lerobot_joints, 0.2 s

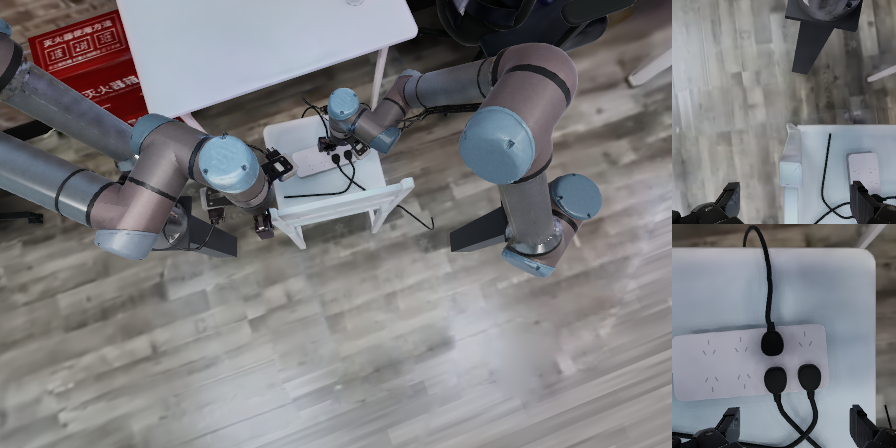R joints -217 -53 108 -145 -90 -138, 246 4 584, 0 0 -100, 20 -98 0, 88. L joints -25 -112 117 -95 -90 -35, -20 185 923, 0 0 -100, 98 19 0, 87. Camera -204 28 1739, 17 0 -98, -2 -100 -1
{"right_j1.pos": -217.1, "right_j2.pos": -53.0, "right_j3.pos": 107.9, "right_j4.pos": -145.1, "right_j5.pos": -90.4, "right_j6.pos": -137.9, "right_grip.pos": 100, "left_j1.pos": -24.9, "left_j2.pos": -111.8, "left_j3.pos": 117.2, "left_j4.pos": -94.6, "left_j5.pos": -90.4, "left_j6.pos": -35.0, "left_grip.pos": 100}

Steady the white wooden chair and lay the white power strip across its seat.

{"right_j1.pos": -217.1, "right_j2.pos": -53.6, "right_j3.pos": 107.8, "right_j4.pos": -144.6, "right_j5.pos": -90.5, "right_j6.pos": -137.9, "right_grip.pos": 100, "left_j1.pos": -24.9, "left_j2.pos": -112.0, "left_j3.pos": 116.3, "left_j4.pos": -93.6, "left_j5.pos": -90.4, "left_j6.pos": -35.1, "left_grip.pos": 100}
